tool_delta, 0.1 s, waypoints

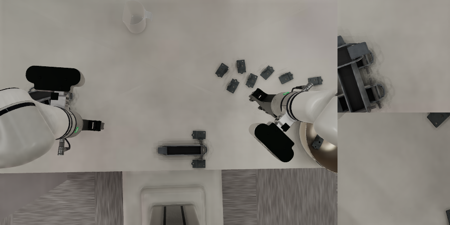R 252 649 47, -2 99 11, -74 -9 67, 30. L -209 616 -15, -5 100 -4, 100 5 -8, 44. Camera 720, 0 100 3, 100 0 0

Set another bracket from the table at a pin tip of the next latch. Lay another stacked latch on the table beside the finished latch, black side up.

R476497502499499475501 L511466494508499526501
